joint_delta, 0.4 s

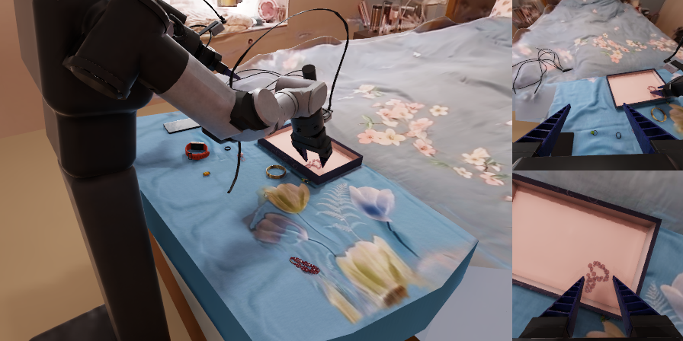R joints -53 -15 25 -54 -29 65 -83, 539 -109 25, 40 15 -90, 34 -94 0, 55. L joints -9 8 7 -137 14 82 92, 448 216 230, 81 -12 -57, -14 -99 1, 103. Camera -190 -859 695, 47 68 -56, 83 -56 0

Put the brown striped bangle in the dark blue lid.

R600440512207493646535472
